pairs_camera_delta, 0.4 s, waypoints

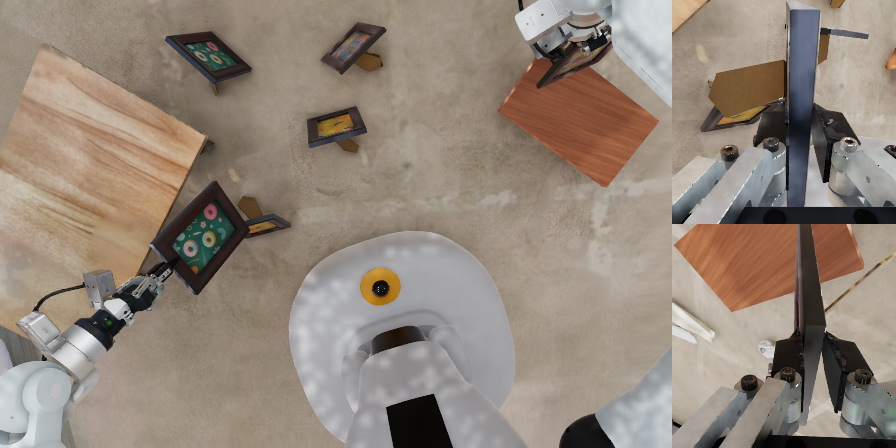R 447 -330 731, 48 -8 87, -38 -92 12, 13. L -311 69 772, 45 -61 66, 82 -2 -58, 13. Camera 1162, -1 21 -98

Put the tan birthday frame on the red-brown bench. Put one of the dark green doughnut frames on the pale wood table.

R: position x=+68 y=+51 z=+2 rotation rx=+0.4 ry=-4.2 rz=+17.3 grip=-13 | L: position x=-107 y=+123 z=-28 rotation rx=-5.3 ry=-9.1 rz=+16.7 grip=-13
